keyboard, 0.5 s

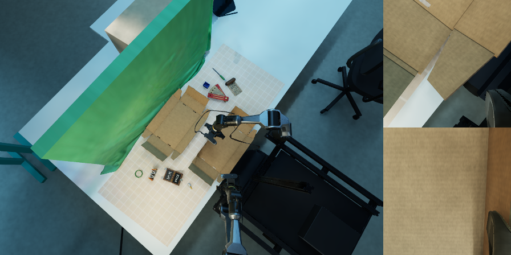R 140 1169 197, -11 98 -18, -79 3 61, 2. L 220 1157 -110, 1 98 18, 100 -1 0, 0. Camera 1218, 0 98 21, 100 0 0

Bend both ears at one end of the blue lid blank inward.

R> d1 x2 L> a31 r2 w26 i2 q4
